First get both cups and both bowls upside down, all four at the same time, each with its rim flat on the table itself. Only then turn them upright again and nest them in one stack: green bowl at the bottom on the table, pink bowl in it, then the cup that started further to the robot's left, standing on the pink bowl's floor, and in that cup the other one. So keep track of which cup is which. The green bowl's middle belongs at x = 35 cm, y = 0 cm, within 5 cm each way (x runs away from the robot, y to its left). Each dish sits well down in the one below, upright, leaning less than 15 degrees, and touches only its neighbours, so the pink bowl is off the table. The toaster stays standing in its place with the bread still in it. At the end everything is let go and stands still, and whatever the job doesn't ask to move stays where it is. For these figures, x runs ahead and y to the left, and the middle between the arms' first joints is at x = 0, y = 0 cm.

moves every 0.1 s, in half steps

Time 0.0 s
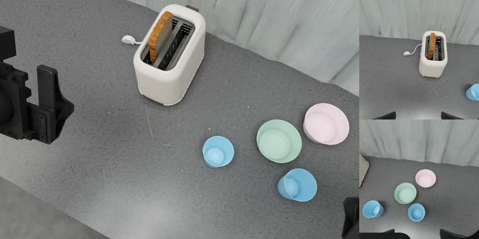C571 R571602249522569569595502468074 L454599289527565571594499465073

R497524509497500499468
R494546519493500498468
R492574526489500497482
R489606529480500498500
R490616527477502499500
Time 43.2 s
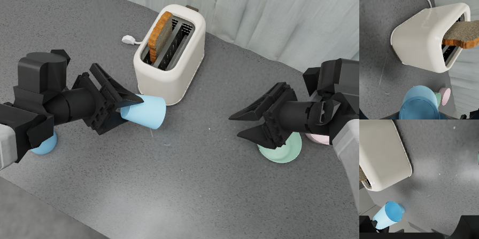C571 R533639292443575533549563440043 L479640302554570547558429539057

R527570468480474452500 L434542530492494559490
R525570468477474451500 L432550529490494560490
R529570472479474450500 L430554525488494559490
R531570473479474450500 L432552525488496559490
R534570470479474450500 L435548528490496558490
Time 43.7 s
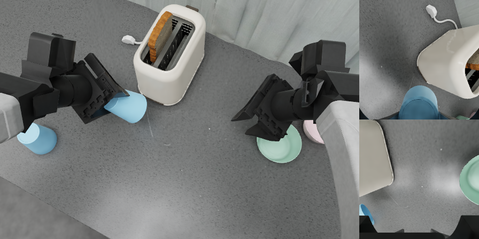C571 R537645294465590526574544449043 L467647308525586545576454546057

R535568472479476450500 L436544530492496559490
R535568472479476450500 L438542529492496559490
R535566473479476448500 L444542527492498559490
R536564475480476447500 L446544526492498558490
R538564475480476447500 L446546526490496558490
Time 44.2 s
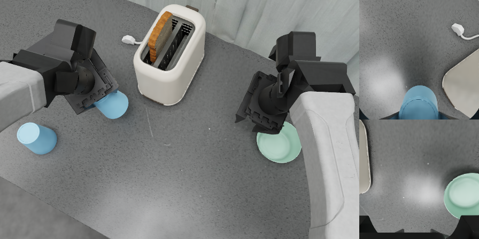C571 R541651296491597523590518460043 L457654314492591541584484551057

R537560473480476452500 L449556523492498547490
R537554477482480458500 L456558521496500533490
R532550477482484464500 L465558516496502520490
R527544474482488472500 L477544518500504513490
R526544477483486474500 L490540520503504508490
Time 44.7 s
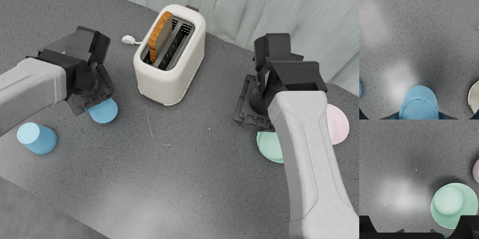C571 R545655296511597521595496469043 L451664315475590535585503553057

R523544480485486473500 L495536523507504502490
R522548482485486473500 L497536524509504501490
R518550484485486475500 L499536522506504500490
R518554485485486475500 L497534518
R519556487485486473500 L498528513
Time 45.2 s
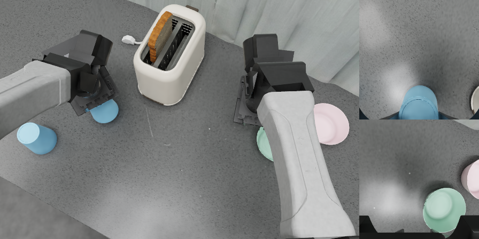C571 R548655297524595522595482476043 L451667316475590536585503552057

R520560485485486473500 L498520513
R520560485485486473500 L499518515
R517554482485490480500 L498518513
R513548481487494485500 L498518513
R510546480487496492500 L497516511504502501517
